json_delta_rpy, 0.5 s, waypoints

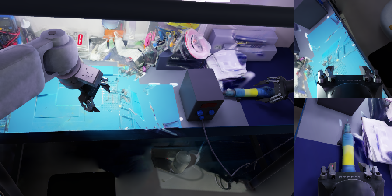R 619 -448 36, 37 49 -79, 90 1 43, 61. L 519 185 129, 18 -40 -90, -81 46 -37, 70. Camera -4 212 864, 58 -19 -80, -12 -98 14

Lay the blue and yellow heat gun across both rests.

{"right": {"position": {"x": -23.8, "y": -33.6, "z": 78.4}, "rotation": {"roll": 0.0, "pitch": -0.3, "yaw": -0.3}, "grip": 0.61}, "left": {"position": {"x": 0.0, "y": -0.2, "z": 0.0}, "rotation": {"roll": 0.0, "pitch": 0.0, "yaw": 0.1}}}
